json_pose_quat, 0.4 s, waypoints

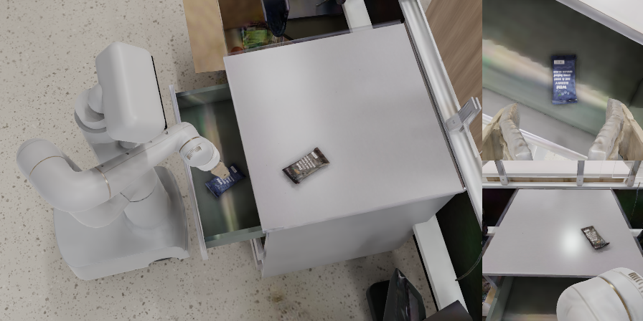R 281 -55 -35, 28 7 -96, 41 -91 5, 95. Camera 216 -677 1769, 8 32 -94, 97 -23 0
{"arm": {"position": [0.281, -0.055, -0.035], "rotation": [0.005, -0.967, -0.209, -0.144], "gripper": 0.095}}

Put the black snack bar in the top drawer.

{"arm": {"position": [0.311, -0.068, 0.058], "rotation": [0.008, -0.971, -0.199, -0.129], "gripper": 0.096}}
